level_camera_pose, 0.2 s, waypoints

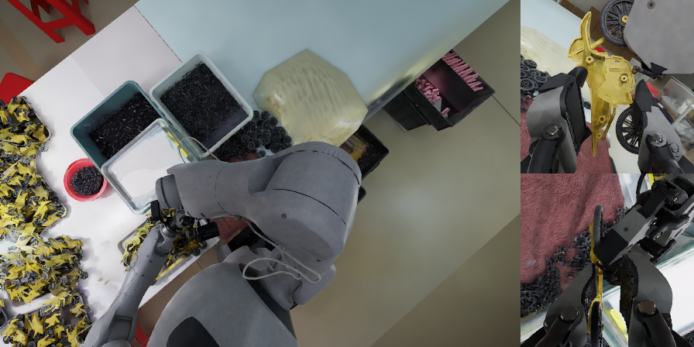R -217 675 -79, -16 95 -28, -93 -24 -28, 17. L -231 715 -71, 69 -34 64, 40 -56 -73, 32. Camera 930, 0 100 5, 100 0 0
R446669230484595472407476472017 L442679232569466564540444427032

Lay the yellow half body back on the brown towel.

R446669230485595471406477473000 L442679232569466564540444427000
